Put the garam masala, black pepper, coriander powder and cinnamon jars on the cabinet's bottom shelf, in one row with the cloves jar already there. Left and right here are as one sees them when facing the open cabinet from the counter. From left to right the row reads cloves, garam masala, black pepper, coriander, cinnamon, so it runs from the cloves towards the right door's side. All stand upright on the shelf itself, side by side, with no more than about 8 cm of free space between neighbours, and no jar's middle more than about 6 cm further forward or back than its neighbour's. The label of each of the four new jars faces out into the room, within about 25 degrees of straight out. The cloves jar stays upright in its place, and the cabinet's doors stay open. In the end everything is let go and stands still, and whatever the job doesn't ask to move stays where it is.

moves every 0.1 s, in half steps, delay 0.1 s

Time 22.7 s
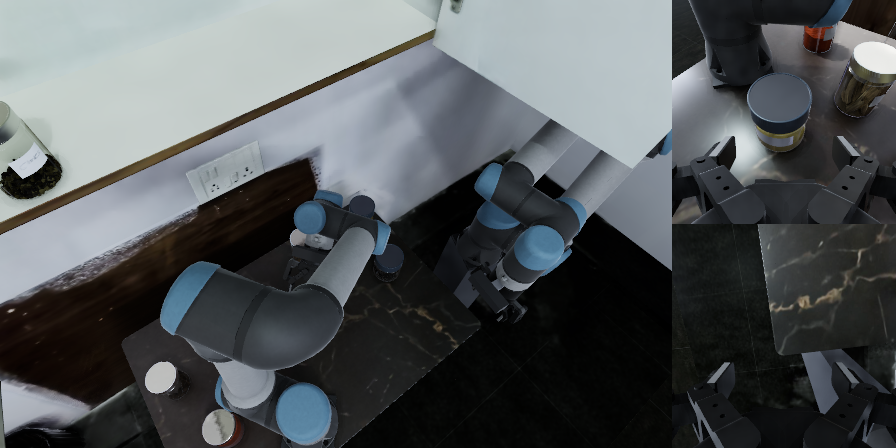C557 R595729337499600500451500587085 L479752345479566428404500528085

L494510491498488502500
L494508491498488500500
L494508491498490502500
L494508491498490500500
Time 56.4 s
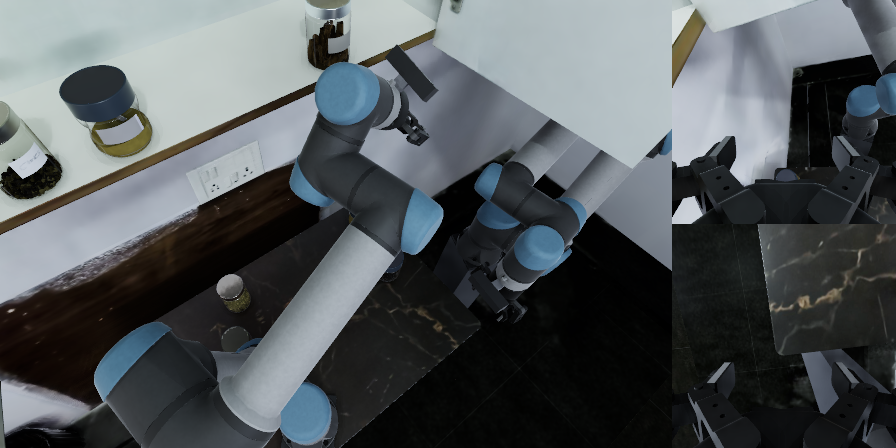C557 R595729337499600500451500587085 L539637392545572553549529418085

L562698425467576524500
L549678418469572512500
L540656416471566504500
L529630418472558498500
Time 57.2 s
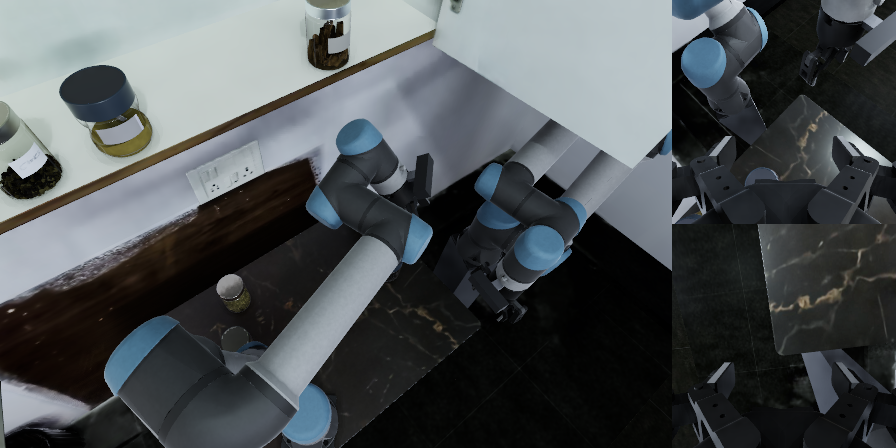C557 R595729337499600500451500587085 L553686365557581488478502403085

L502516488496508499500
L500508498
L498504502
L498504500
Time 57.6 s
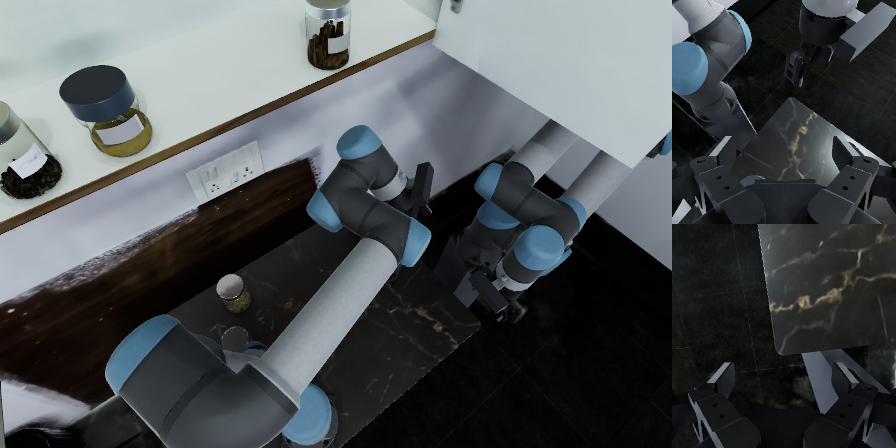C557 R595729337499600500451500587085 L553687364557581485474500403085

hold
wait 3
L501500504
L503502515502504500500
L504502529504508503500
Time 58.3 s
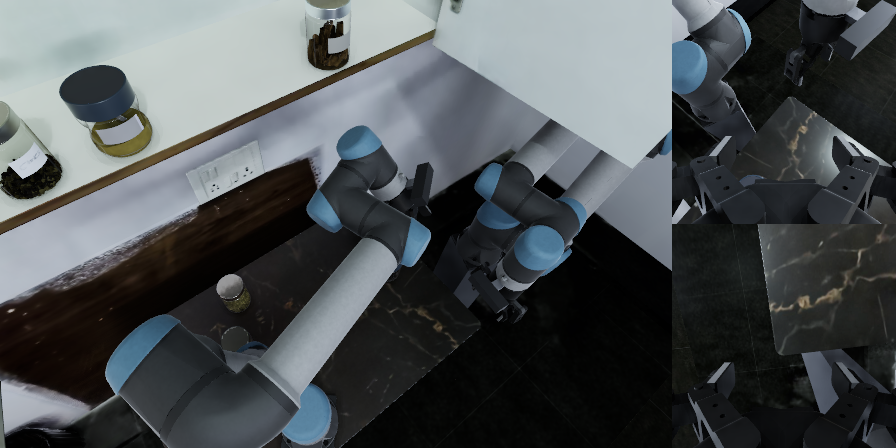C557 R595729337499600500451500587085 L553688364557581485474500403085

L505504546507512506500
L506506560508516510500
L507512575510520510500
L507516587510526512500
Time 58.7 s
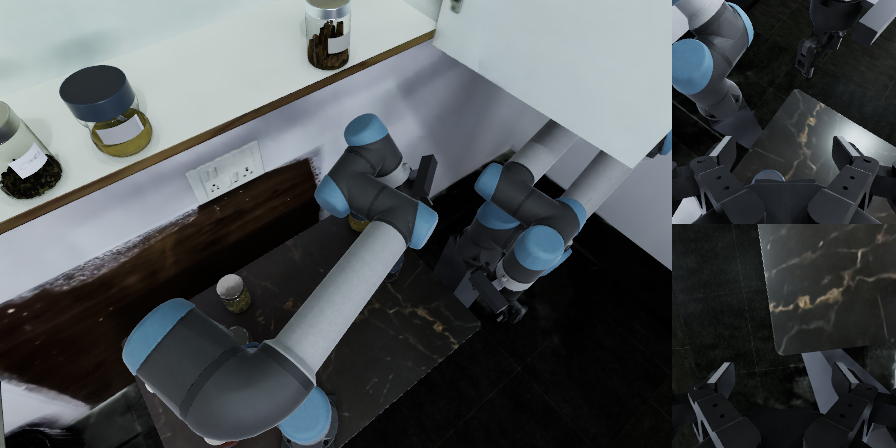C557 R595729337499600500451500587085 L554690374551584483465503407085

L503524596510528512500
L501530606510532512500
L495540613508536512500
L493548617506540511500
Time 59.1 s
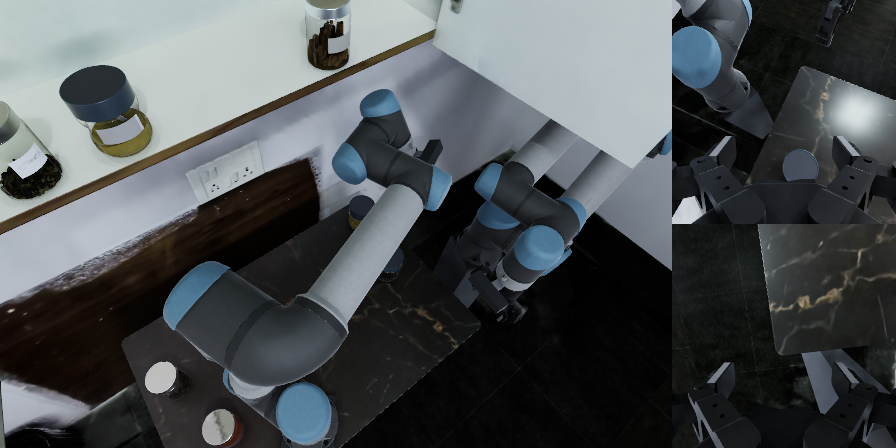C557 R595729337499600500451500587085 L555695393541589479447505416085

L486558620503542513500
L480566618504544511500
L474574617500546510500
L467582612498548508500
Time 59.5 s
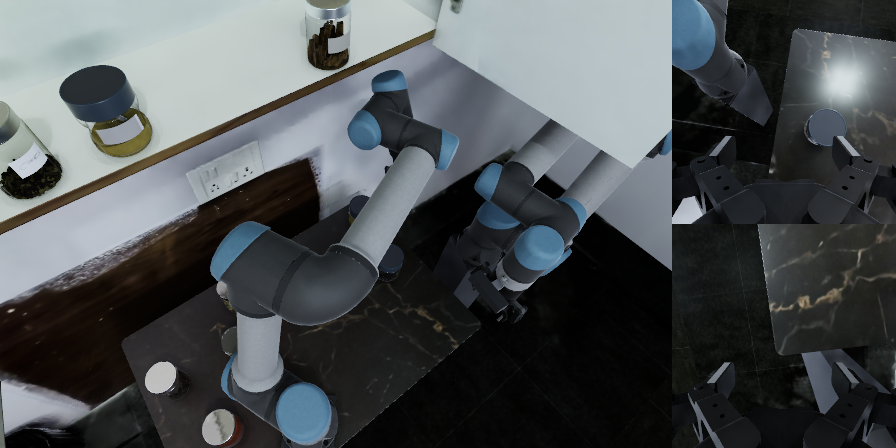C557 R595729337499600500451500587085 L552707414527592471425501434085

L462588609494548507500
L453594599493550505500
L449598592491548502500
L447600581490546500500
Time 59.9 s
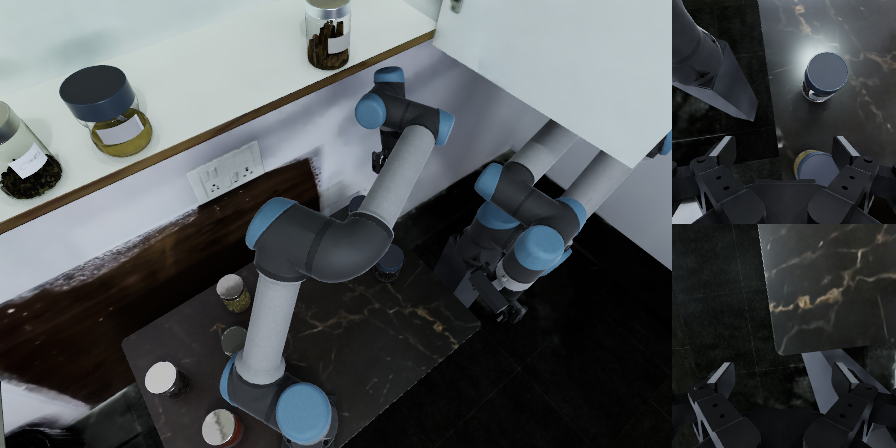C557 R595729337499600500451500587085 L544724432513591461408496460085

L445600570488544498500
L443596560486542497500
L443592550485538495500
L447584540485534495500
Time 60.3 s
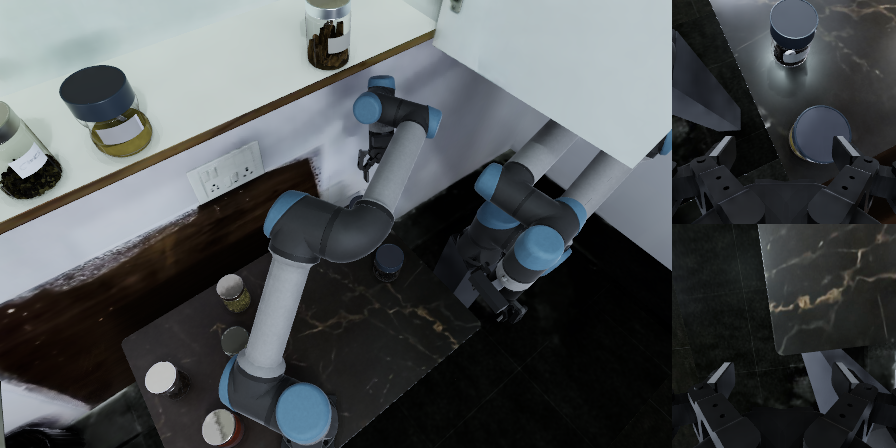C557 R595729337499600500451500587085 L534741443503587451401496486085

L451576531487530493500
L456566524489526496500
L463554519491522496500
L473540513493516496500
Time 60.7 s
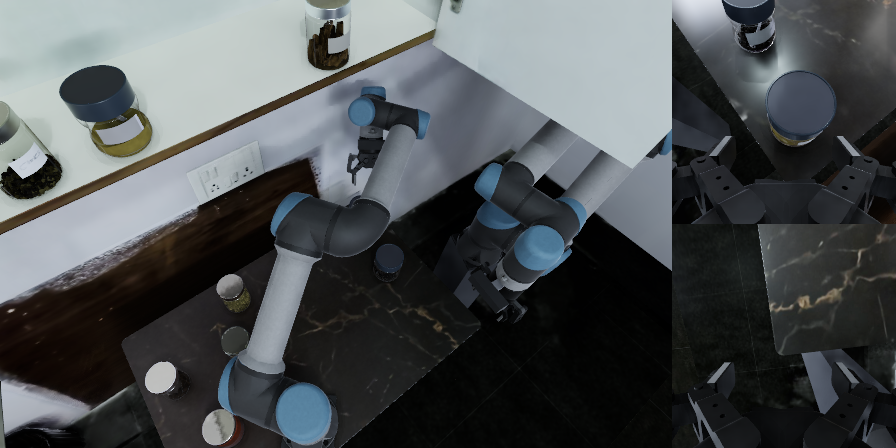C557 R595729337499600500451500587085 L526754448497583444400499503085

L482524509496510497500
L491510504
L495502503
hold
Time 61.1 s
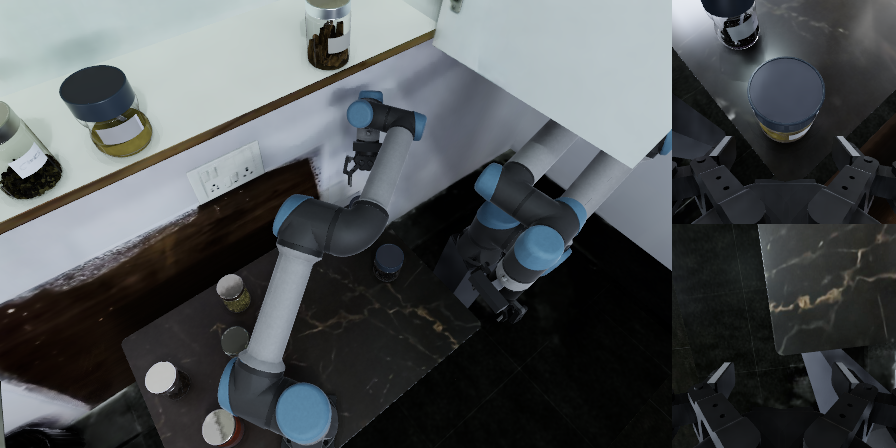C557 R595729337499600500451500587085 L524757449496582443400500508085

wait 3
L500508498
L500528488
L501550476
L498564461
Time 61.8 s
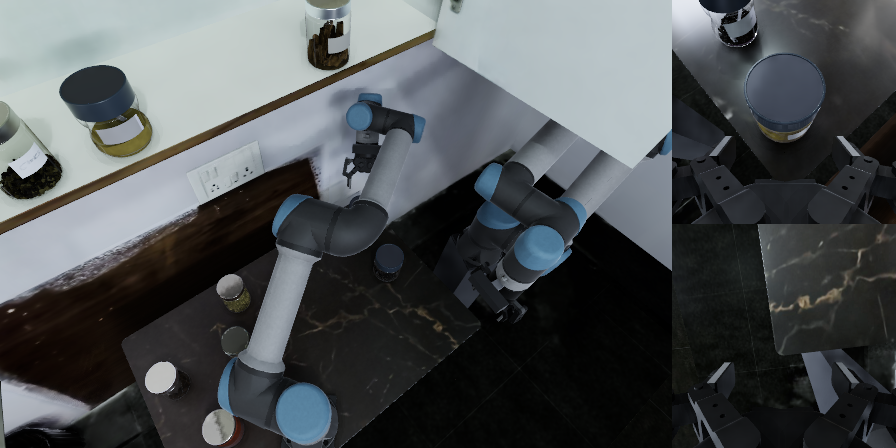C557 R595729337499600500451500587085 L523762447495582443400500508085

L498568451
L494560448
L498538461
L500512480
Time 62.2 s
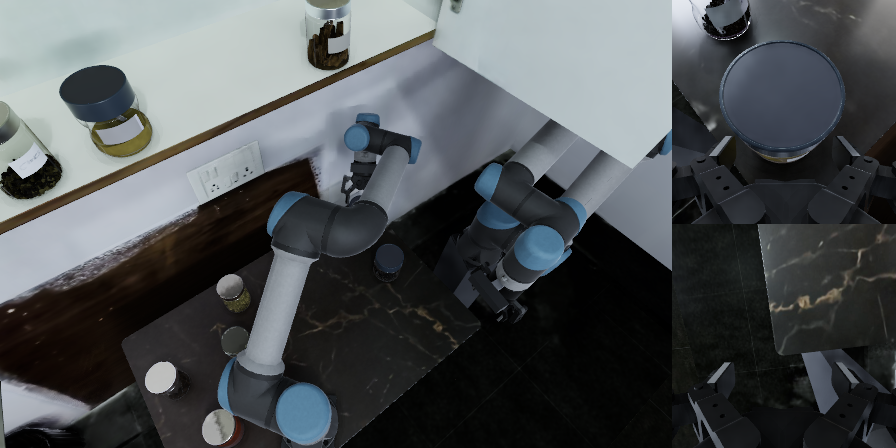C557 R595729337499600500451500587085 L522774439495582443400500508085

L506498493
L504492499
L504492499
L504492499
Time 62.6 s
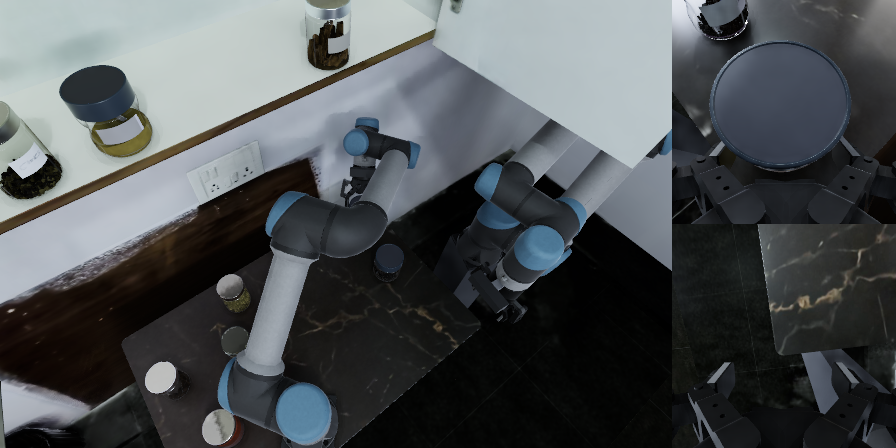C557 R595729337499600500451500587085 L522774438495582443400500508085

L504496499
hold
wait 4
L499498494
L499498485498498500500
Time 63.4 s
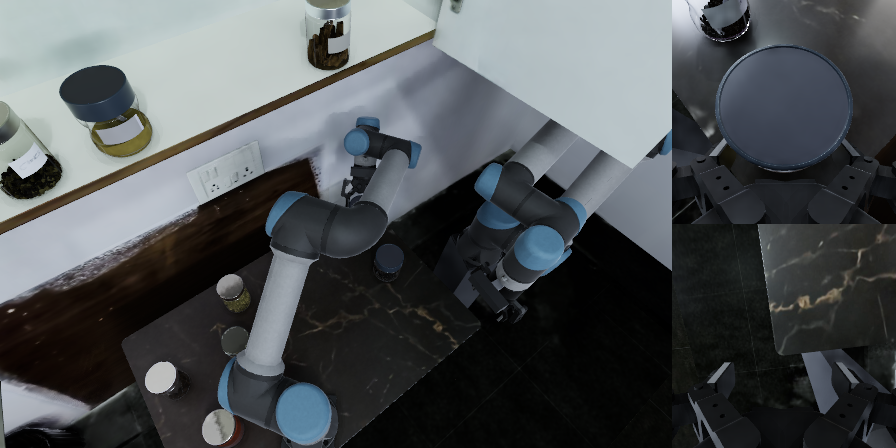C557 R595729337499600500451500587085 L522773438495582443400500508085

L498498487
L501500494
hold
hold
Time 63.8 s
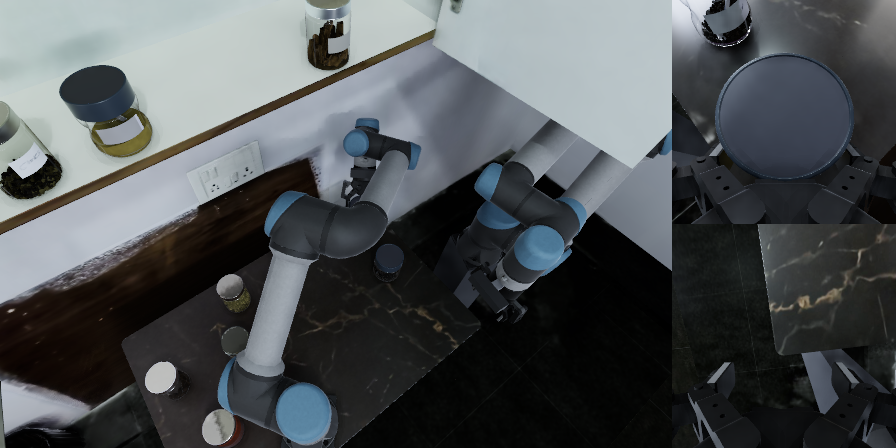C557 R595729337499600500451500587085 L523773436496582442400500507085

hold
L498496500500500500460
L498492500500500500460
L500486500500500500460
L500484502500500500460
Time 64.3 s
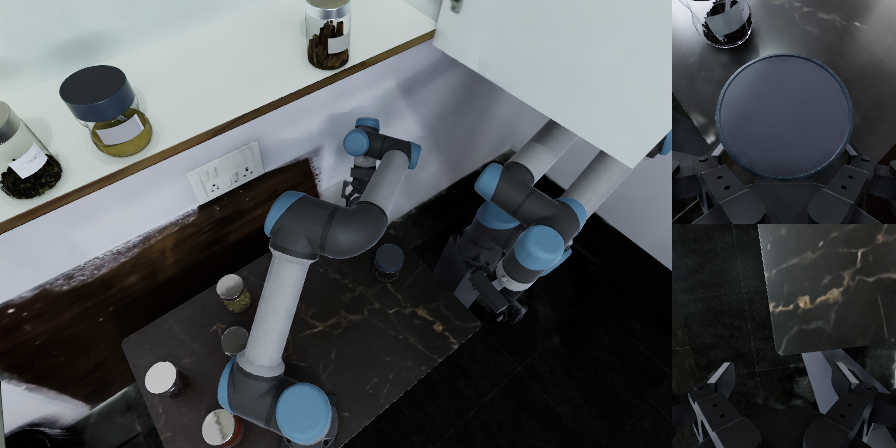C557 R595729337499600500451500587085 L523772436496581442400500507082

L500476502500496500460
L498472502500492500460
L498470498500480500490
L497470495502470500490
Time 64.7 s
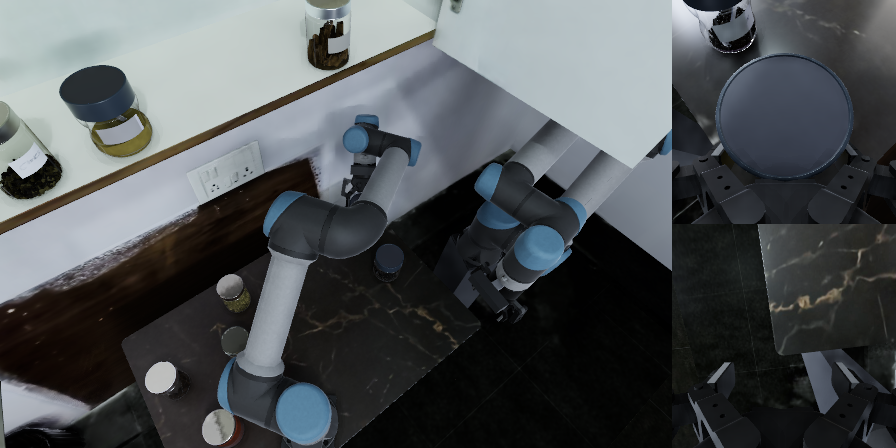C557 R595729337499600500451500587085 L523768436499581442400500502082

L497480495502476500490
L496490497500490500490
hold
hold
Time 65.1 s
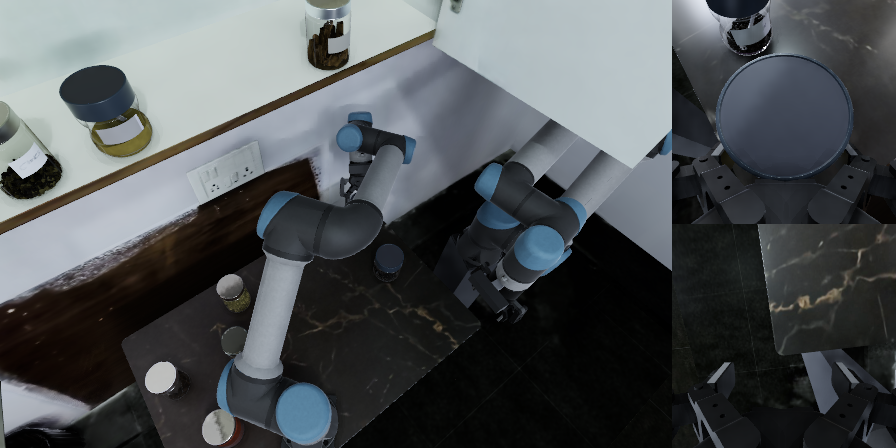C557 R595729337499600500451500587085 L522765435504581442400500492082

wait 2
L502494498502498500490
L512470490504494503490
L525434479507488507490
L539394461510482510490
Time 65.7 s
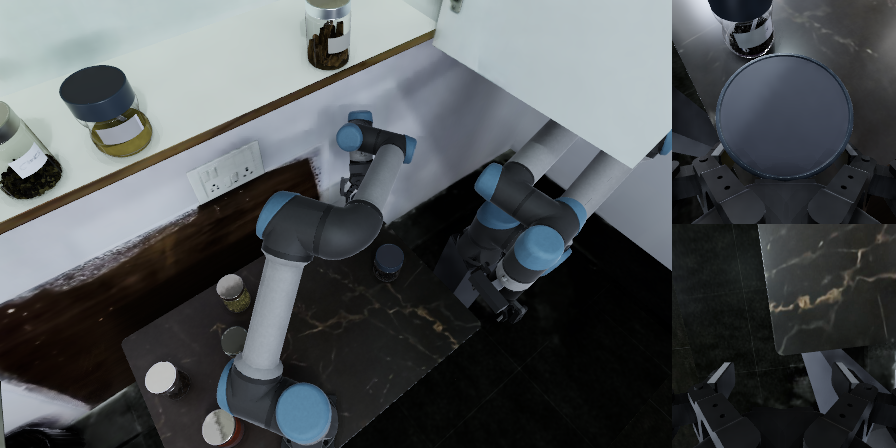C557 R595729337499600500451500587085 L524761433505583444401498489082

L546366442514478513490
L550344423518472514490
L550332404520468514490
L546326385520462512490
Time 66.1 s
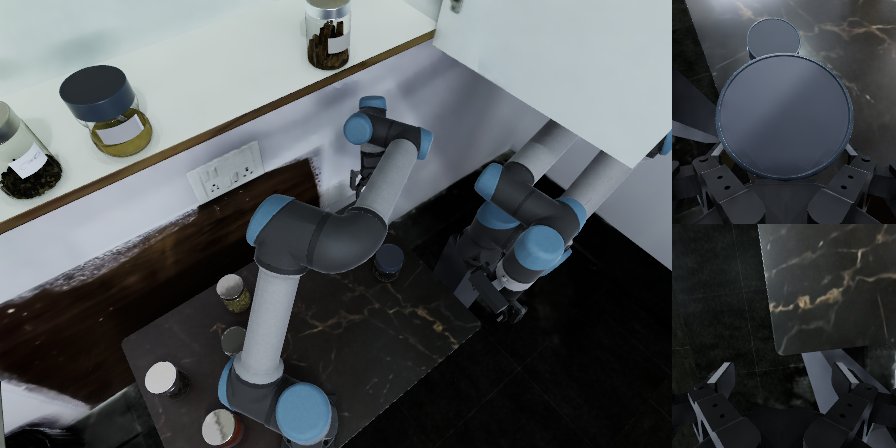C557 R595729337499600500451500587085 L532735421506588453404492472082

L539328369518460510490
L527334357519458508490
L517348348517458506490
L503366344516458503490
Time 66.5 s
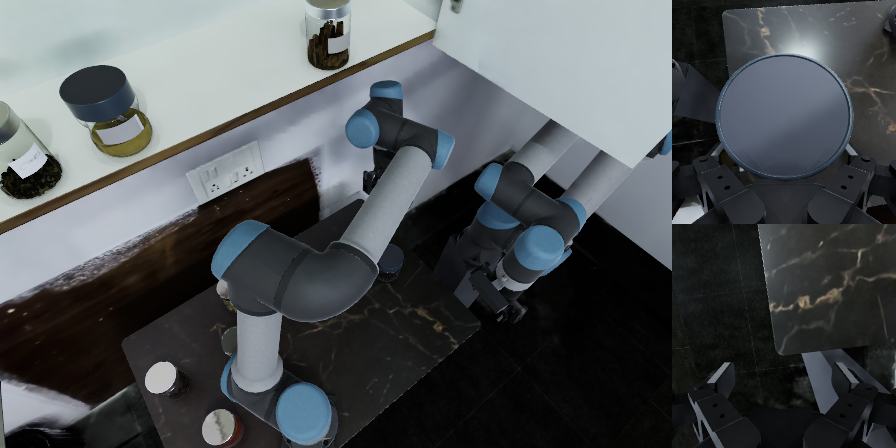C557 R595729337499600500451500587085 L538705396511594466416491447082

L495386346512458500490
L485406354511462498490
L480426367509464496490
L479444383507470495490
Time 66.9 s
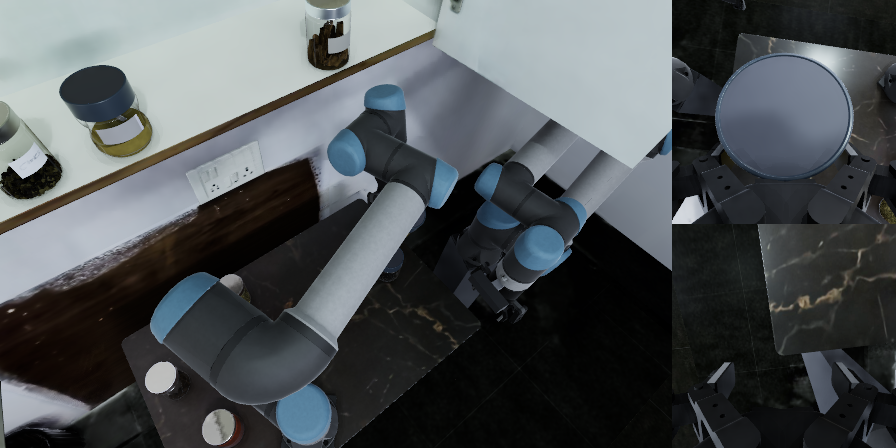C557 R595729337499600500451500587085 L535686370519595477431496427082

L481460404505474495490
L484474429503482496490
L488486457502488498490
L496494481
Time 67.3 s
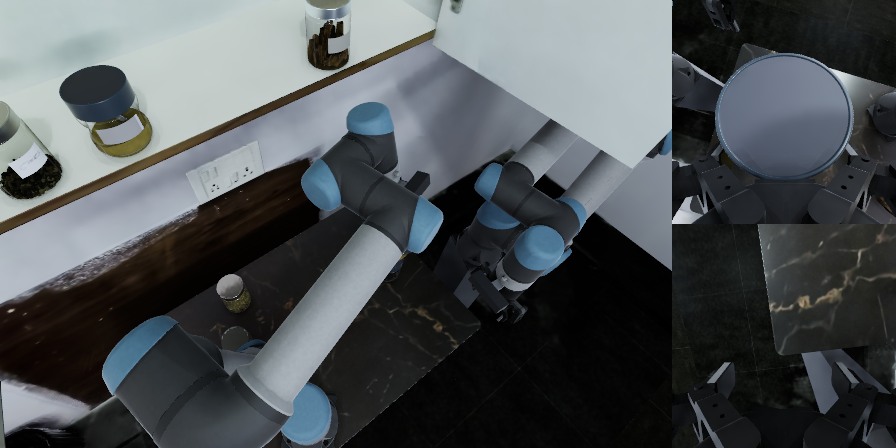C557 R595729337499600500451500587085 L532680356524595482442500419082

L499500494
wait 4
L499494504500498498490
L495472513500488498490
L488442528503474496490
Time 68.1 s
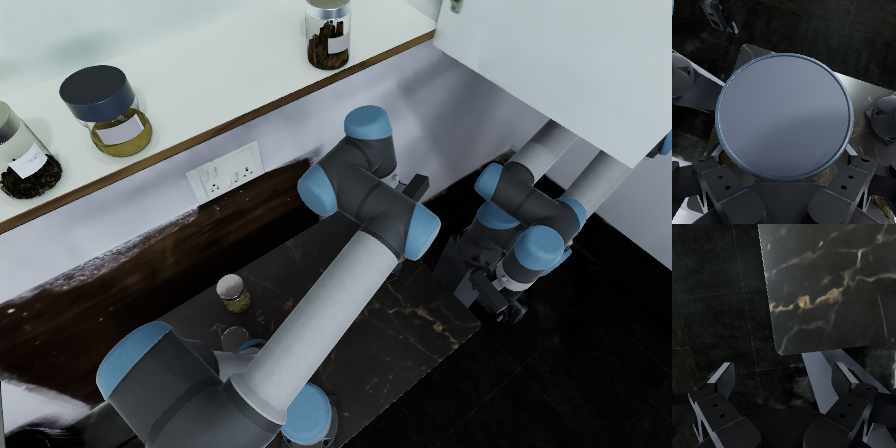C557 R595729337499600500451500587085 L532679356525595483444500417082

L479410543505460497490
L467386552505448495490
L454366556505438495490
L442350556506430491490
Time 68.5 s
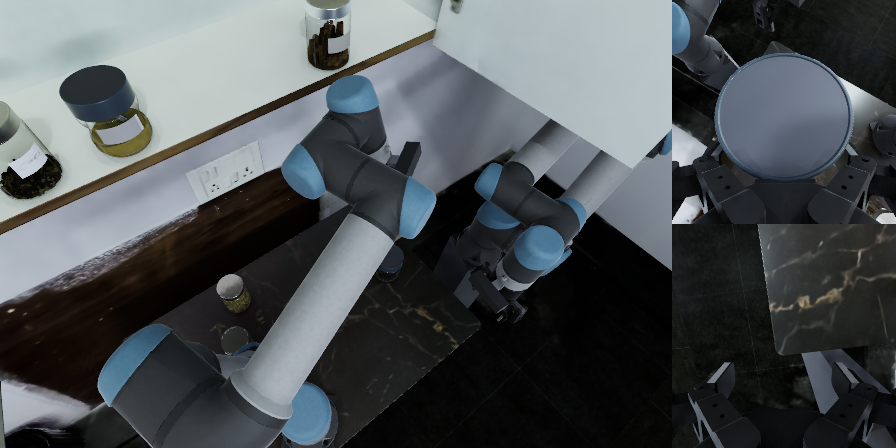C557 R595729337499600500451500587085 L527660364531595495471504404082

L431338549506424489490
L420334541505420485490
L412334531503420484490
L408340520504420482490
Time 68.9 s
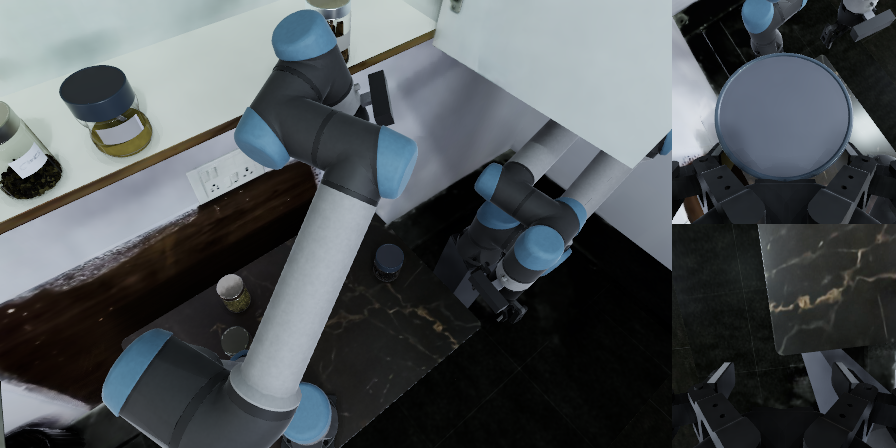C557 R595729337499600500451500587085 L513630372537592515520508402082

L407348508504424480490
L409362496506428479490
L415378487504434478490
L424396482504442480490
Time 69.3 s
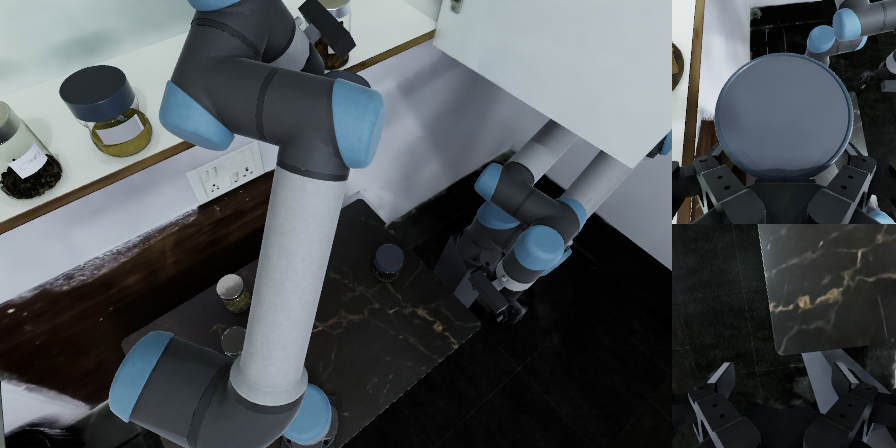C557 R595729337499600500451500587085 L497604371537586535562505422082

L437416481504452482490
L452440484503466486490
L472464488502478492490
L487486495500490498490
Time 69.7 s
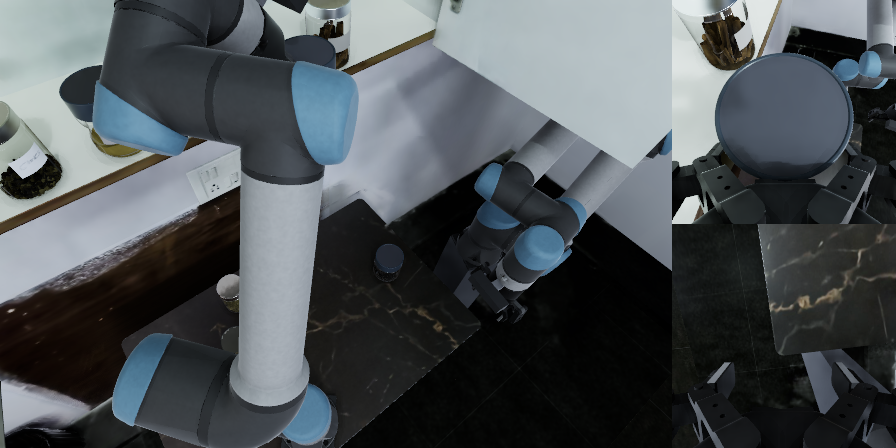C557 R595729337499600500451500587085 L487592368535582545579500439082

L496496501
hold
hold
hold
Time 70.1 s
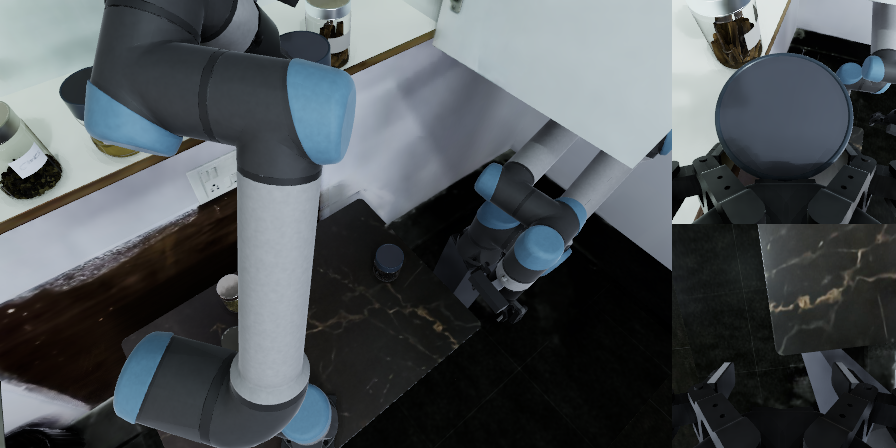C557 R595729337499600500451500587085 L487591368534582546580500440082

hold
L492502509500492498490
L484504517498484498490
L479504524498480500490
L479502524500480500490
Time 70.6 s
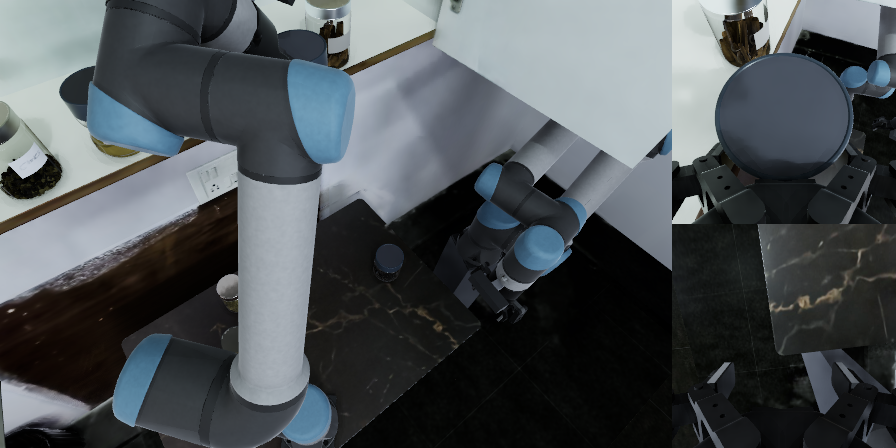C557 R595729337499600500451500587085 L485592370531582548584499446082

L479504524500480500490
L481504525500478500490
L479504524500480500490
L481502525500480500490
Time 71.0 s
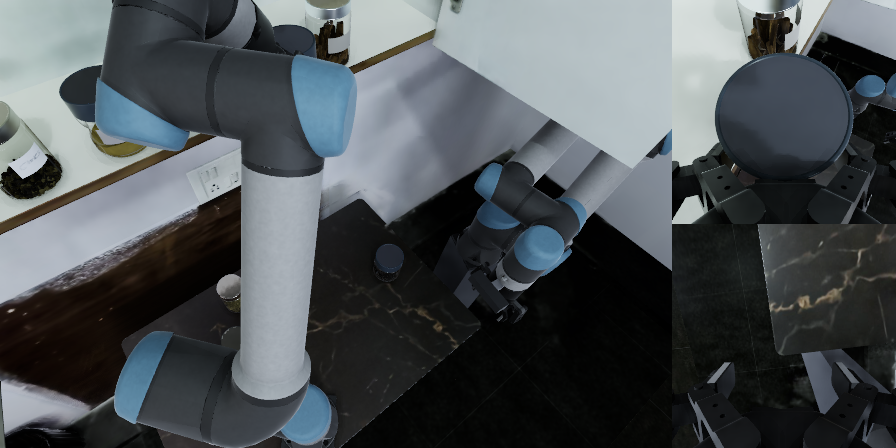C557 R595729337499600500451500587085 L481592375525582551590500457082

L481504525500482500490
L483502525500480500490
L480504527500482500490
L482504527500482500490
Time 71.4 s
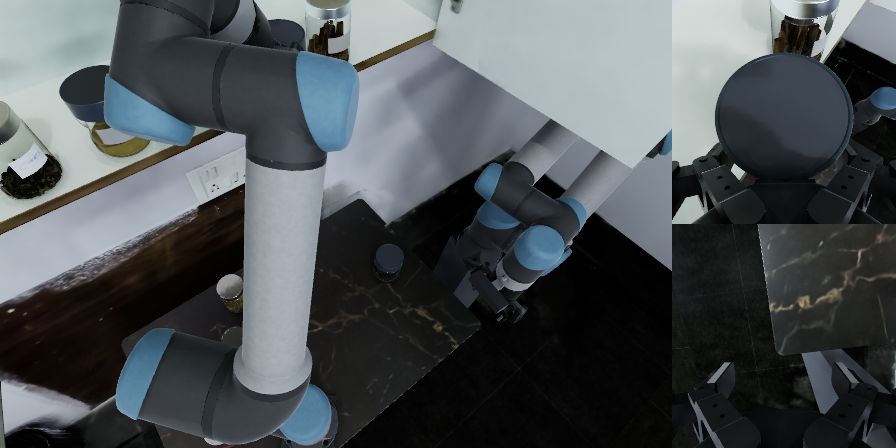C557 R595729337499600500451500587085 L478593379518582554595499469082

L482504527500484500490
L484504527500484500490
L484504529500486500490
L484504527500486500490
